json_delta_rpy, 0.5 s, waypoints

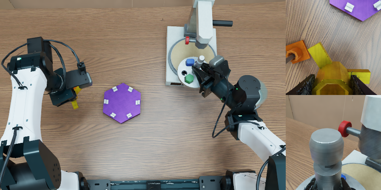R 373 -147 184, 79 59 -17, 60 -80 1, 18. L 304 271 143, 7 -16 -98, -92 -39 0, 36. Camera 26 45 903, 33 -1 -94, -3 -100 1

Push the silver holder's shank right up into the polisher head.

{"right": {"position": {"x": 77.6, "y": -69.9, "z": -11.0}, "rotation": {"roll": -0.1, "pitch": 1.9, "yaw": -27.8}, "grip": 0.00}, "left": {"position": {"x": -0.1, "y": 0.0, "z": 0.0}, "grip": 0.00}}
